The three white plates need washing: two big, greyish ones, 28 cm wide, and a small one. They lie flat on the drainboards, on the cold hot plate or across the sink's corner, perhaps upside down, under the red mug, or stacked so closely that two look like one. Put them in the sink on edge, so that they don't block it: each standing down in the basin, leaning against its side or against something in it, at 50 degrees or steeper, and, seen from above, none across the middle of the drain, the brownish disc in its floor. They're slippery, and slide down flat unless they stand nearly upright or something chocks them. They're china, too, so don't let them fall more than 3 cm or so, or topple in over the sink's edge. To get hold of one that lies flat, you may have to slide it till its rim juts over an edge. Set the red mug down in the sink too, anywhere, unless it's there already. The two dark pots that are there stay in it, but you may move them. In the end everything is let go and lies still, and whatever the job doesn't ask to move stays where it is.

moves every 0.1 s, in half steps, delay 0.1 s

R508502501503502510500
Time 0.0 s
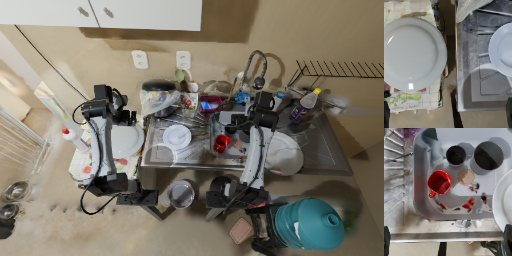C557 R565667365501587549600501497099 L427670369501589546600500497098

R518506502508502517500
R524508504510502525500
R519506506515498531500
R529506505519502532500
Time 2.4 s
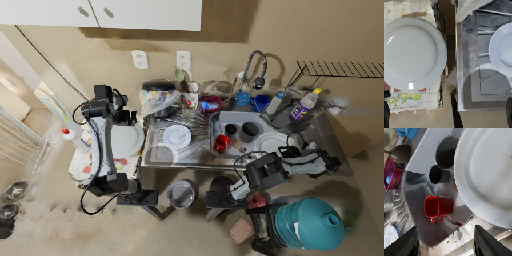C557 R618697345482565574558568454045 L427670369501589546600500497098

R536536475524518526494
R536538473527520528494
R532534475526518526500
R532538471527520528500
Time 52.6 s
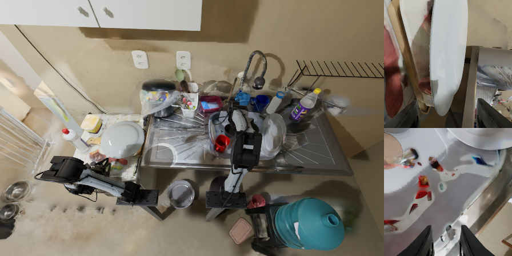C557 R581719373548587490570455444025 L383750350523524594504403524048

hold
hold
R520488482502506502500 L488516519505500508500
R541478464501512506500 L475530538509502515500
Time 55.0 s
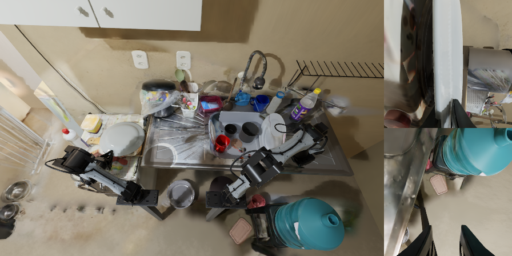C557 R635697329533593485529475408025 L386747365527517595502401517008

R545466484519504492500 L517468492493498493493
R550468479519504492500 L515464491495498494494
R565460468523510488500 L513452491495498494494
R552464477519506488500 L511464491495498494494
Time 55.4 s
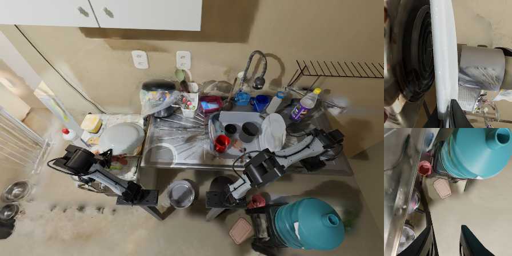C557 R641694322534593488523480405025 L387740364528516595500401517005

R551464481519504488500 L509462489496498496495
R558462479521504486500 L507458489
R571458468524508482500 L505446490498496496496
R556464475521506484500 L503454492
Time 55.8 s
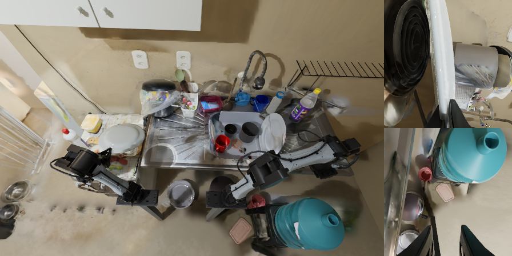C557 R648691314535593491515484402025 L388735363528516595498402517004

R558462479520504480500 L499450492502498498497
R568456480522504478500 L499444490
R582452469524506474500 L499430490506498497497
R570456476520504476500 L497436494506498499497
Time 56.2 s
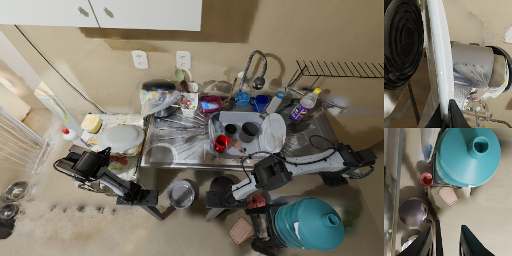C557 R655689306536593493508490401025 L389731362528518594495402520003

R559460485516502476500 L490424499513500509497
R552462493514500479500 L482414502518502517497
R553460491512500477500 L478406504522502522497
R549462490510500477500 L478406504524502524497
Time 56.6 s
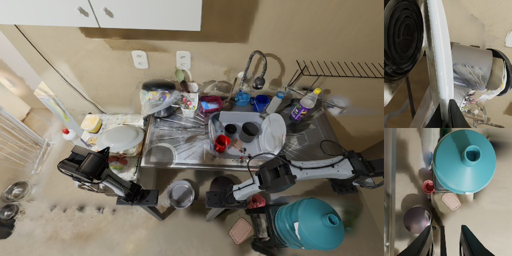C557 R659688301539592495503494400025 L389728361526522594493403524003

R545462490510500479500 L484414505528504522497
R546462496510500479500 L489420509530506517497
R546462496510500477500 L491424511529508515497
R540466496508500479500 L493424511529508515497
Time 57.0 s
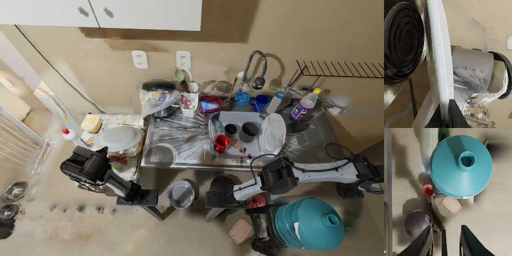C557 R663687297541591495499495400025 L387726360524525594496404527003

R540466496508500479500 L493422511531508515497
R542464498508500479500 L493424511532508517497
R544464496508500479500 L493428511531508515497
R542464500508498479500 L497436510529508511497
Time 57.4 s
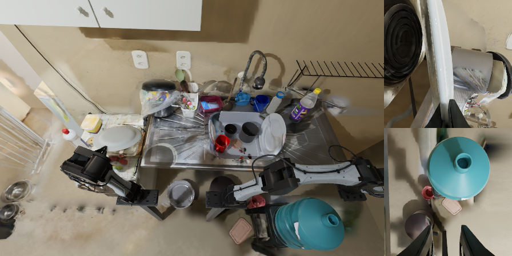C557 R664687294541591495497496400025 L386723360523525594499403526003

R537464505508498479500 L501450508527508506497
R533466509508496481500 L507462505522508500497
R531466511506496481500 L508472503518506496497
R531466511506496481500 L508476501516506495497
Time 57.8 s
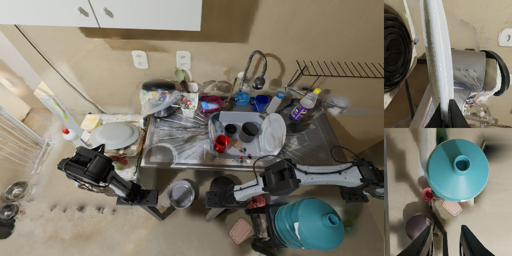C557 R665686293542591495496496400025 L385719361522521595504402521003

R529468509506496481500 L510478501516506495497
R527472510507496483500 L512478501514506495497
R519480506505498488500 L512478501514506495497
R512486503501498492500 L512478501514506495497
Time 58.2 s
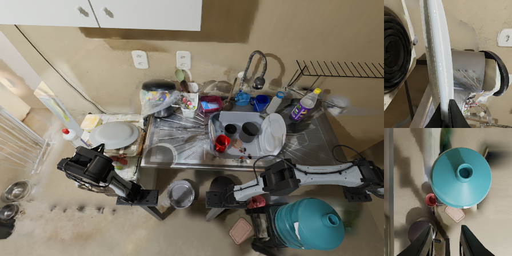C557 R668684294547588498497499400025 L384719361522521595505402520003

R504492502 L512478501514506495497
R500494500 L512478501514506495497
R498496500 L512478501514506495497
R498496500 L512478501514506495497
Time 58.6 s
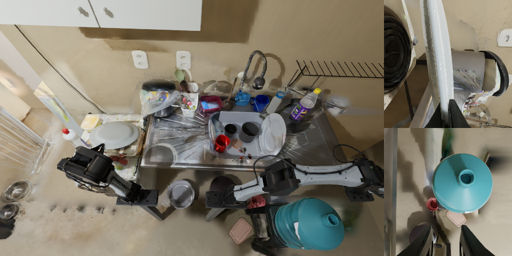C557 R670683295549587498498499400025 L384719361522521595505402520003

R498496500 L512478501514506495497
R496498498 L512478501514506495497
R496500500 L512478501514506495497
L512478501514506495497
L512478501514506497497
L512478501514506497497
L512480501514506497497
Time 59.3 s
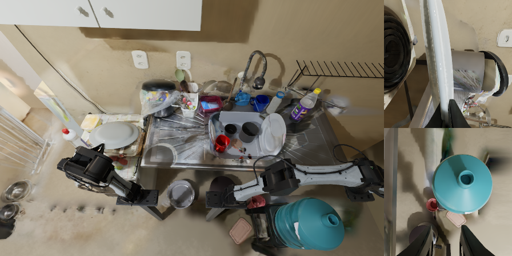C557 R670682295550587498498499400025 L384719361522521595504402520003

L512480501514506495497
L514482501514506495497
L514482501513506493497
L514482501513506493497
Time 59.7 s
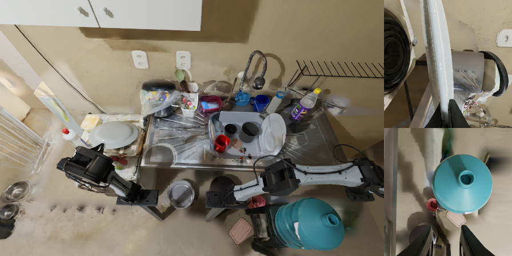C557 R670682295550587498498499400025 L384719361522521595505402520003

L514480501514506495497
L512480501514508495497
L512478501514508497497
L510478501514508497497
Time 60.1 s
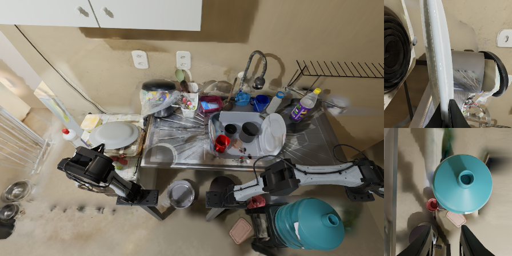C557 R670682295550587498498499400025 L385719361522520595504402520003

L510478501514506495497
L508476501514506495497
L508476501514506495497
L508476501514506495497
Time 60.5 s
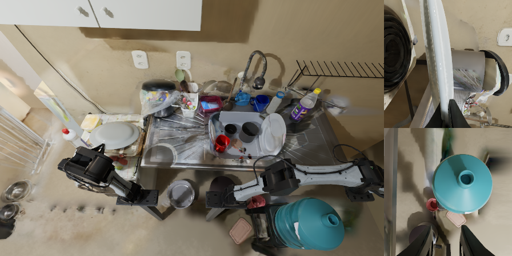C557 R670682295549587498498499400025 L385719361522521595505402520003

L508476501514506495497
L506476501514506495497
L506476501514506497497
L506476503514506497497
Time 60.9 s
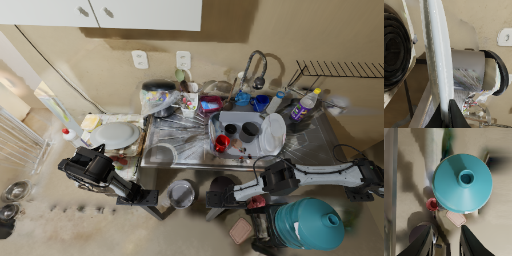C557 R670682295549587498498499400025 L385719361522521595504402520003

L508478501514506495497
L508480501514506495497
L508480501514506495497
L510480501514506495497
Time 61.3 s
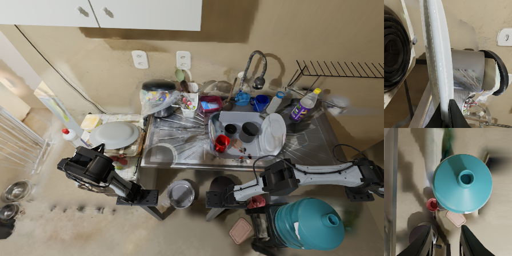C557 R669682295550587498498499400025 L385719361522521595505402520003

L510480501514506495497
L510480501514506495497
L538468495515508487497
L563454488516510478497
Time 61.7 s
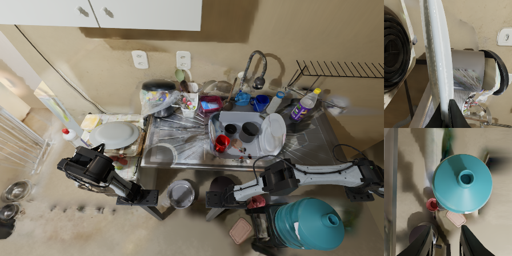C557 R669682295550587498498499400025 L385719361523521595505402520003

L587442484517512470497
L585440484520512474497
L597440481518512474497
L605440479516514474497
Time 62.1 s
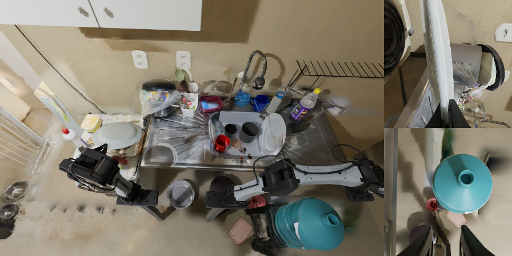C557 R669682295550587498498499400025 L390716360524521595501402522003

L616436476514514473497
L603442481514512473497
L603446479508512475497
L606450474504512478497
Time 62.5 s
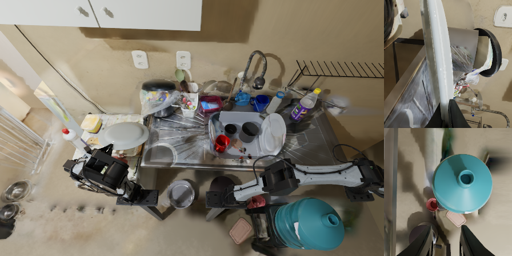C557 R669682295550587498498499400025 L402710356530522593500403523003

L614450472498512480497
L594460478498508480497
L596470473490510483497
L598480469480510482497
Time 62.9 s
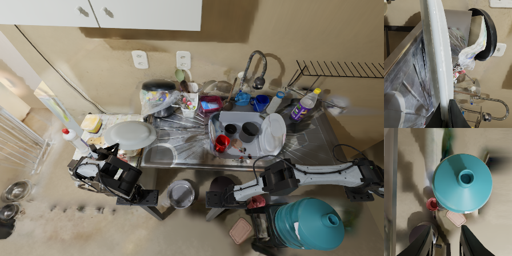C557 R669682295549587498498499400025 L412702354534522592504403522003

L607482464472514482497
L613480462465518489497
L611482458459520494497
L595482461459518496497
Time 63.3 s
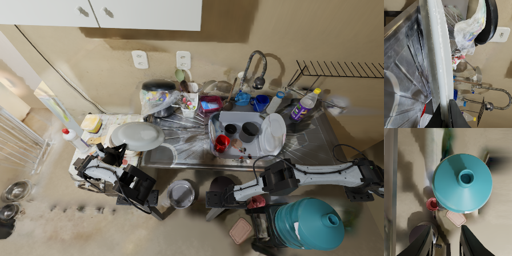C557 R669682295549587498498499400025 L426695350539528588509404526003

L589476462458520502497
L587470464456522506497
L584466468457526512497
L576468471459526516497
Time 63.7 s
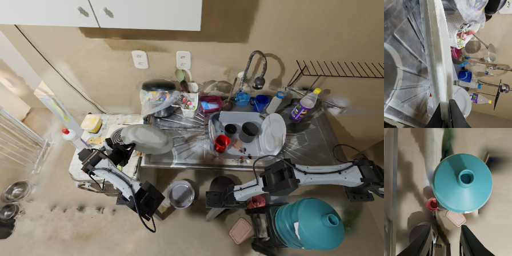C557 R669682295549587498498499400025 L440687346548541578524409533003

L560476475464524519497
L544482480468522525497
L533488485475522532497
L523490492481522538497
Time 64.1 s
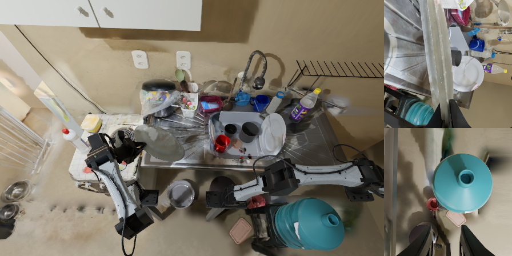C557 R669682295549587498498499400025 L454678342560552560540415533003

L514494499487522539497
L507496505494522541497
L501498512502524544497
L501496516508526545497
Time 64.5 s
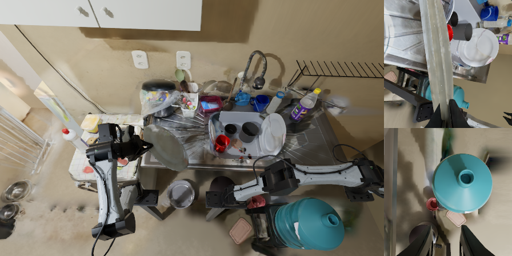C557 R669682295549587498498499400025 L462674339566560545554420527004

L498498518514524545497
L494502523518520543497
L486506525518516541497
L478506528517506535497
